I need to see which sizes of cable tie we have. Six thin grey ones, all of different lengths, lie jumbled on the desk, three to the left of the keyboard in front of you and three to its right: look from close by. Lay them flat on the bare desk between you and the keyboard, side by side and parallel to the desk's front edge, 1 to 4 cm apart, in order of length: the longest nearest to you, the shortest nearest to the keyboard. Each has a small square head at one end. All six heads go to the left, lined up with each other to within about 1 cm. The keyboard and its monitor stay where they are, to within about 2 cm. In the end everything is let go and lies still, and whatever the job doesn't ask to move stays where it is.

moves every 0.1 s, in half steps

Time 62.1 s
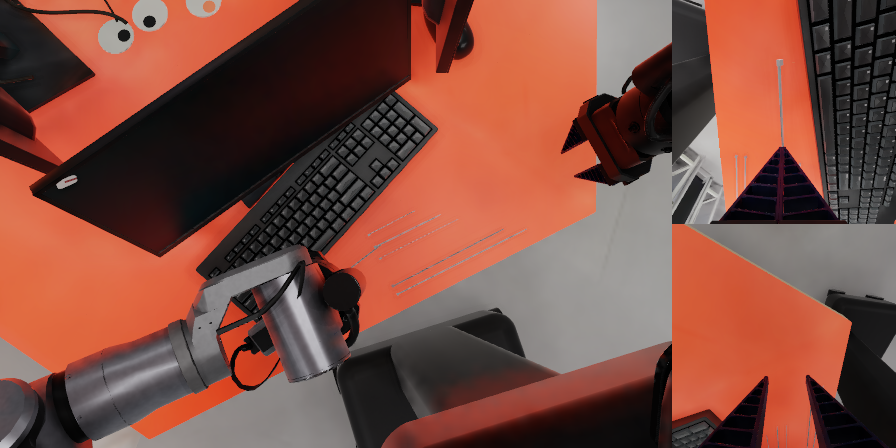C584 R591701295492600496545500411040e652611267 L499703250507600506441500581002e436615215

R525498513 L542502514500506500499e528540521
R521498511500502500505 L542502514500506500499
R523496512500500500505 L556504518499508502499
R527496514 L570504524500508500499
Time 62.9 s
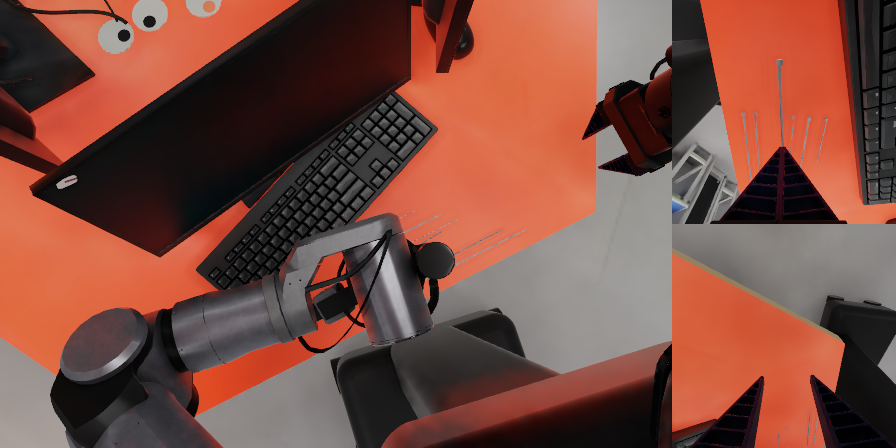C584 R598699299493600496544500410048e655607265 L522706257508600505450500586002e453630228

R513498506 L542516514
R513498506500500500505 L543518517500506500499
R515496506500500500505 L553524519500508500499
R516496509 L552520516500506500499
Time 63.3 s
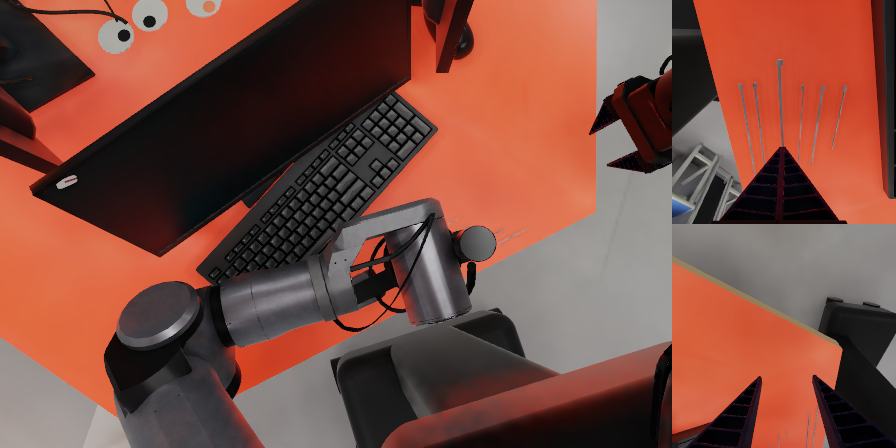C584 R601699300493600496544500410053e656605265 L532709260508600504454500589002e462634233

R514496508500500500505 L536524513502504501499e541522507
R515494506 L534530513500506500499e540522502
R516494509500502500506 L521530503
R516496509 L504524500
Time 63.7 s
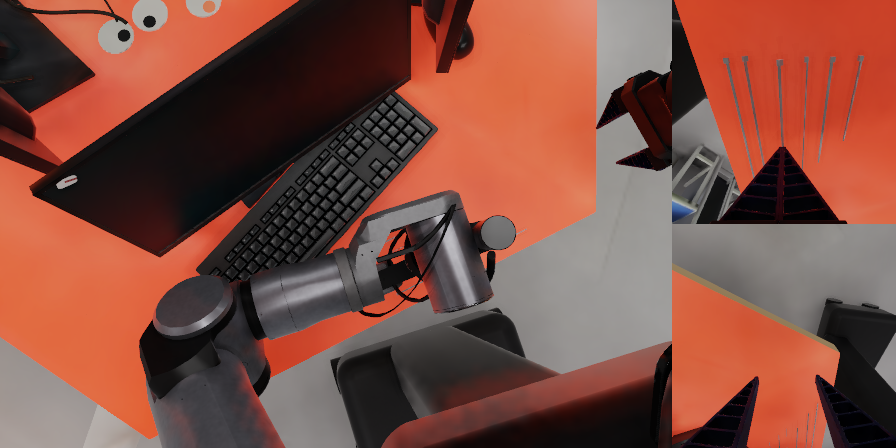C584 R603698301492600496544500410059e656604265 L538714263509600504457500590002e469637235

R516496509 L499518497
R516498507 L502512496
R511500505 L501508498
R504500502 L502504496
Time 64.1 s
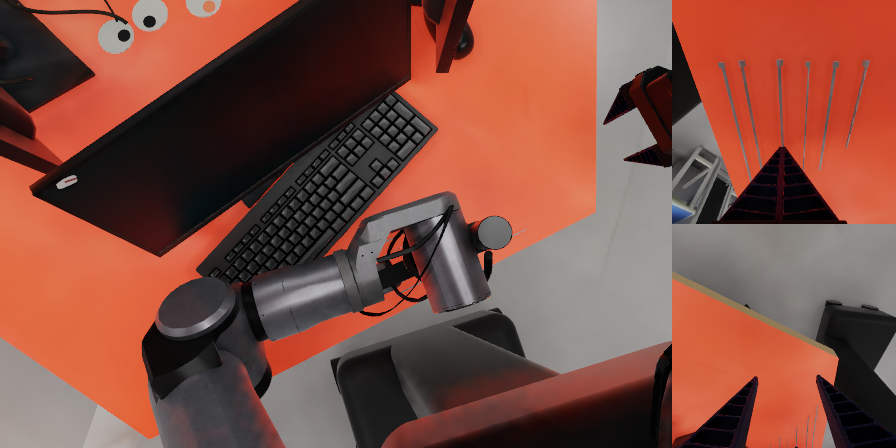C584 R606697302493600496544500410060e657603264 L537716263508600504456500590002e469638234

L502502496500500500514
L501502498500500500510
L502502496500500500506
hold
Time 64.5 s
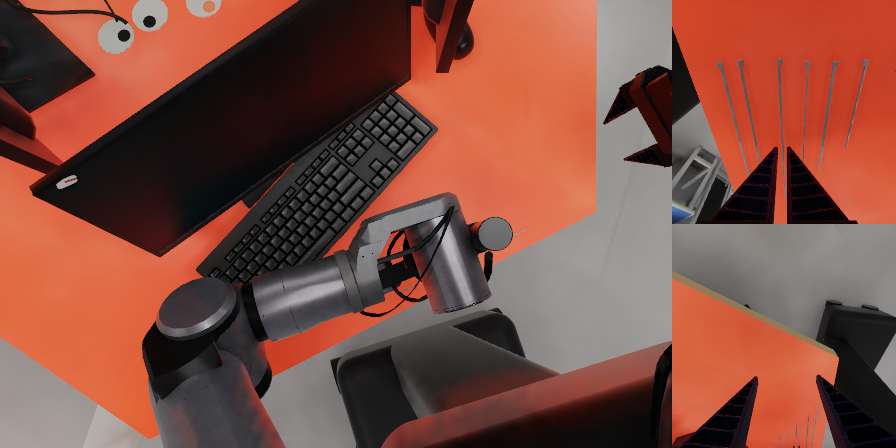C584 R606697303492600496544500410060e657603264 L537716263508600505456499590012e469638234

L502502496
hold
L502488496
L502474496
L502468501
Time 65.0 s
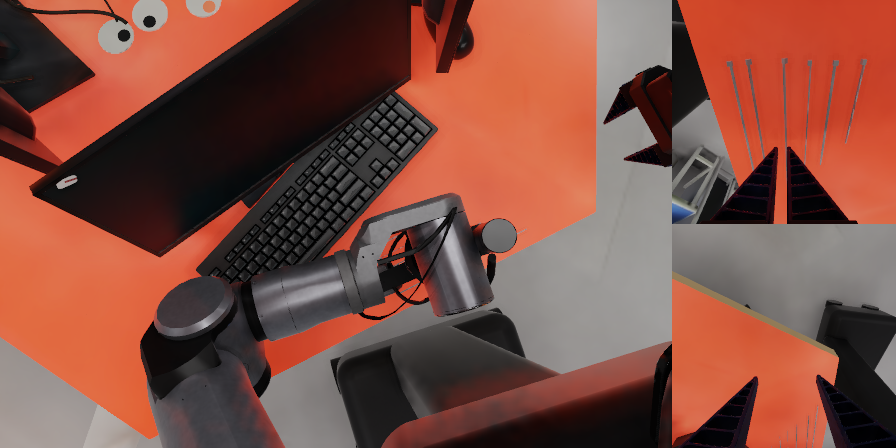C584 R606697303492600496544500410060e657603264 L538713262508600504456500590012e469637234

L501472503
L499476502
L499480502
L500484500
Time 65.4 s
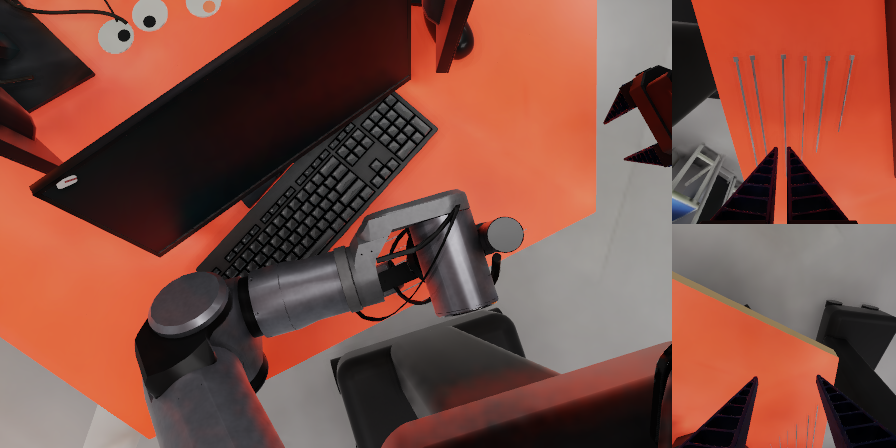C584 R606697303492600496544500410060e657603264 L538709262508600504456500590012e468636236

L500486500
L500488500
L501490503
L500490500
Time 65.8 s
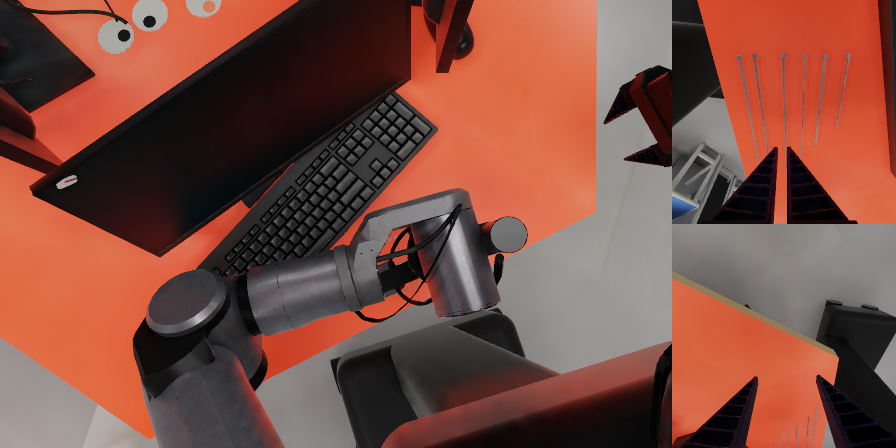C584 R606697302492600496544500410060e657603264 L538707262508600504456500590012e468635236

L500488500
L500492500
hold
hold
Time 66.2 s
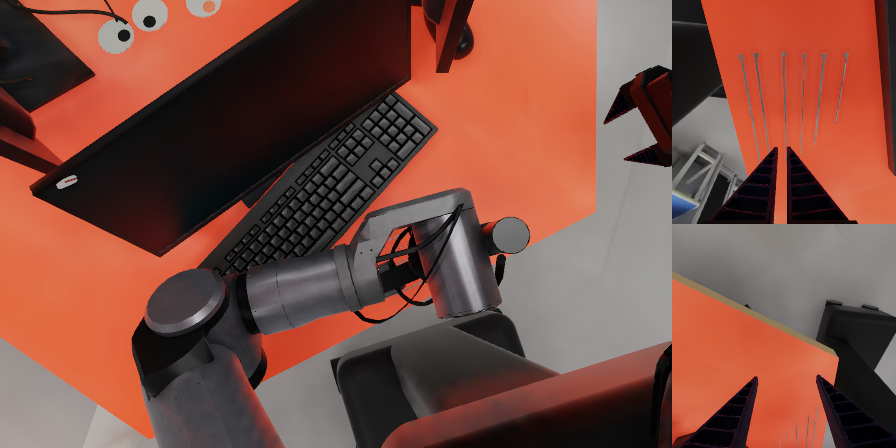C584 R606697302492600496544500410060e657603264 L538705262508600504456500590012e467635236

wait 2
L475492491500500500505
L452482481
L440482474500500500510
L440484472498500499508
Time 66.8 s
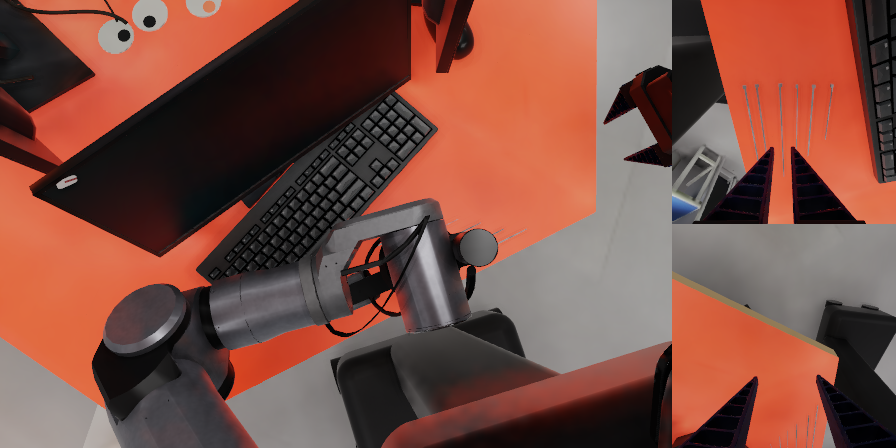C584 R606697302492600496544500410060e657603264 L527702259508600504456499590021e458632232

L446486474
L445486476500500500509
L442486472500500500508
L446486474
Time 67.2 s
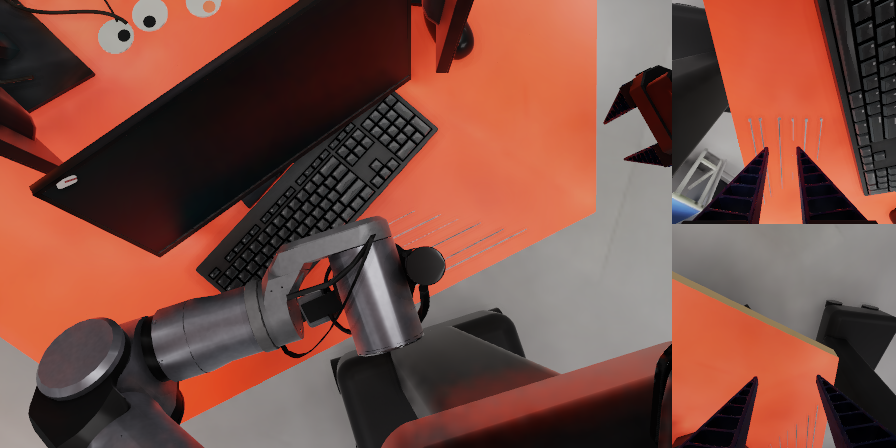C584 R606697302492600496544500410060e657603264 L516699254507600504456499590030e448627226

L446486474499502497509
L440486474501502498508
L443488475e459470445
L446486474498500499509e464468443
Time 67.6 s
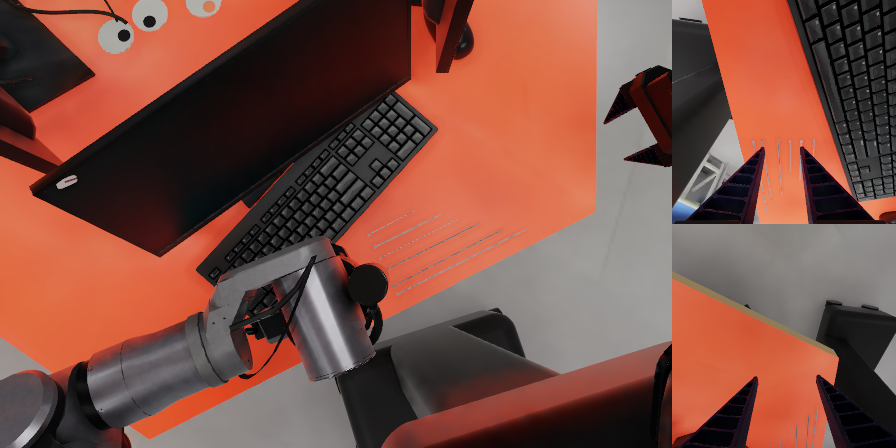C584 R606697302492600496544500410060e657603264 L504696250507600505457499590038e438619216

L442486472498498499509
L442486477
L446486474500500500508
L440486474500500500508
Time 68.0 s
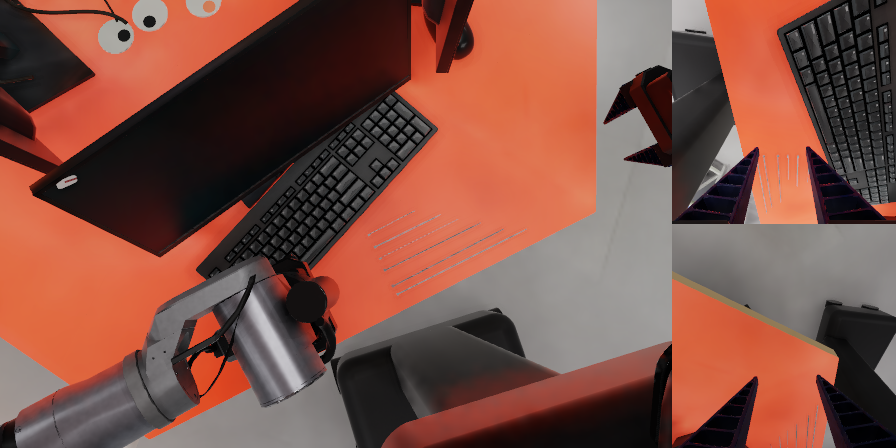C584 R606697302492600496544500410060e657603264 L490693244508600504456499590051e430607204

L442488472
L452488479500500500507
L463490484498500499506
L469492486
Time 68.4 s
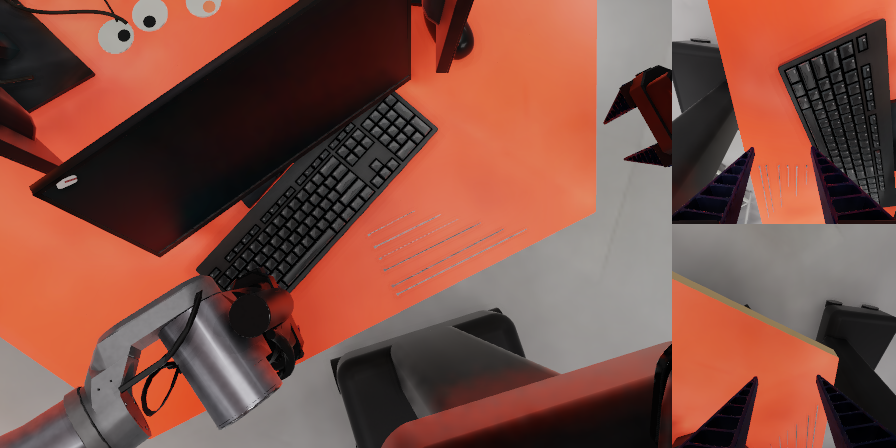C584 R606697302492600496544500410060e657603264 L481690240508600504456500590059e427595197

L474494489
L480496491
L478490490
L471482487
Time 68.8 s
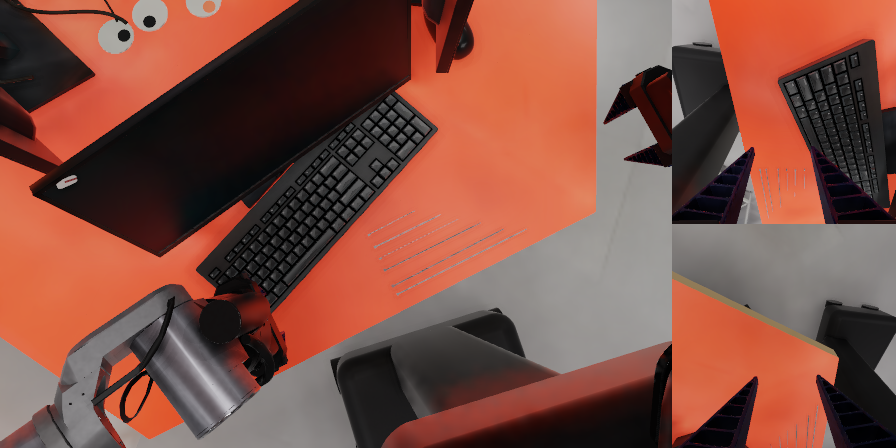C584 R606697302492600496544500410060e657603264 L475688238508600504456500590059e426588194

L480488491
L495498496
L503502497
hold
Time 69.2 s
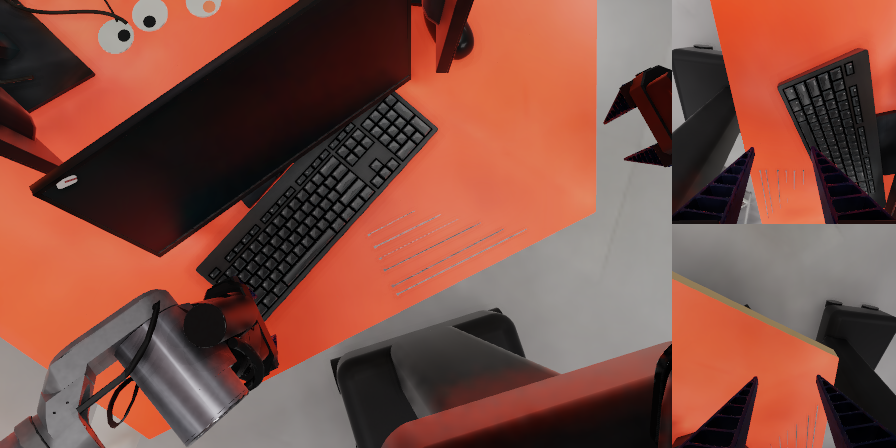C584 R606697302492600496544500410060e657603264 L474687237507600504456500590059e426584192

hold
hold
hold
hold
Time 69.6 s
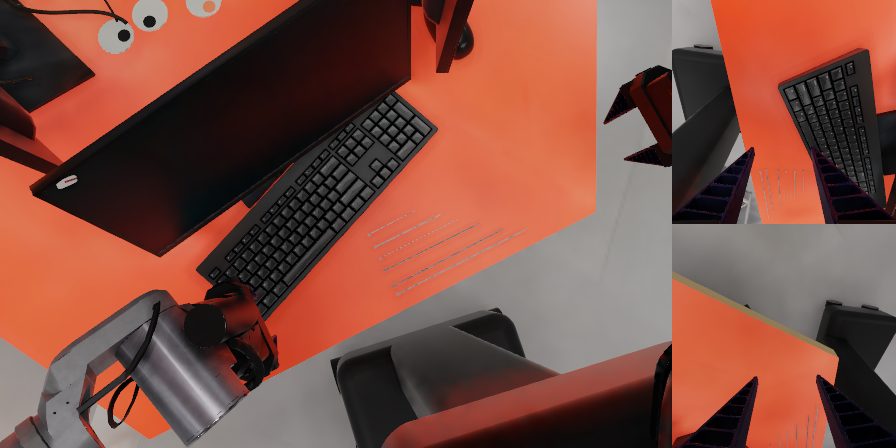C584 R606697302492600496544500410060e657603264 L474687237508600504456500590059e426584192

hold
hold
hold
hold
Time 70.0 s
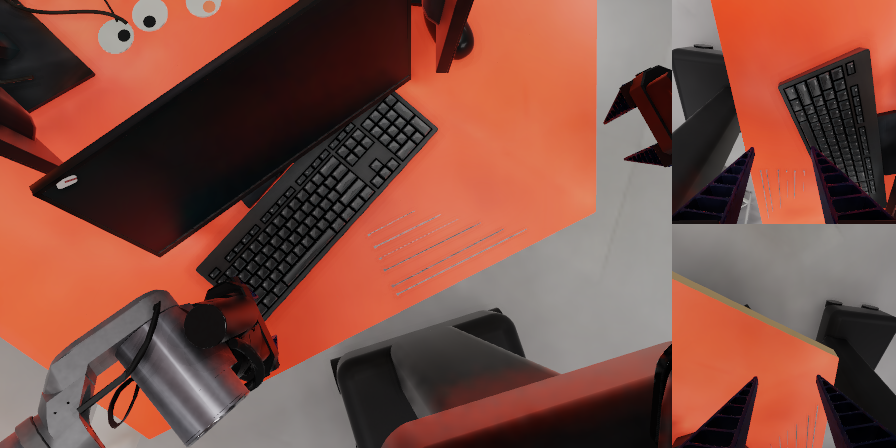C584 R606697302492600496544500410060e657603264 L474687237508600504456500590059e426584192

hold
hold
hold
hold
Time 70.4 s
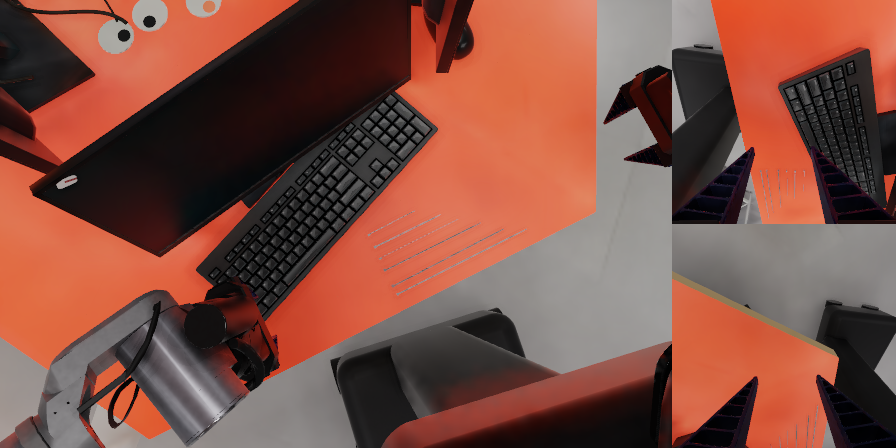C584 R606697302492600496544500410060e657603264 L474687237508600504456500590059e426584192

done
